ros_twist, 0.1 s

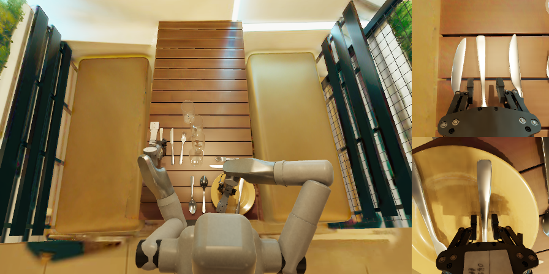R 259 -52 44, -16 4 -99, 28 96 0, 21. L 528 312 54, 64 5 -77, 6 -100 -2, 33. Camera 68 54 1231, 39 0 -92, 4 -100 1

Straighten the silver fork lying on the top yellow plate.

right_twist: {linear: {x: -0.006, y: 0.002, z: -0.006}, angular: {x: 0.01, y: 0.01, z: -0.03}}
right_gripper: {position: 0.008}
left_twist: {linear: {x: 0.000, y: 0.000, z: 0.000}, angular: {x: 0.00, y: 0.00, z: 0.00}}
left_gripper: {position: 0.033}
